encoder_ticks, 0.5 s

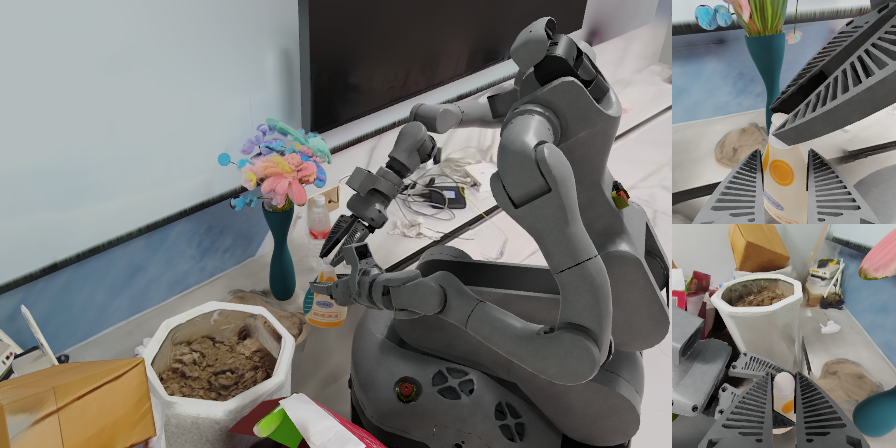R joints -30 -55 -44 -142 64 -51 -11, 390 91 240, 36 70 -61, 87 -49 -5, 29. L joints 93 27 0 -140 -4 31 -21, 398 97 167, 71 -49 -52, -61 -79 -8, 60. Camera -94 1233 1180, 31 -76 -56, -92 -38 0
1709,1425,1544,433,2777,1463,1922,29,3110,2350,2049,454,2006,2403,1808,60

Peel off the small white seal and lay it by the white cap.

1709,1426,1544,431,2777,1458,1919,19,3110,2350,2049,454,2006,2403,1808,20
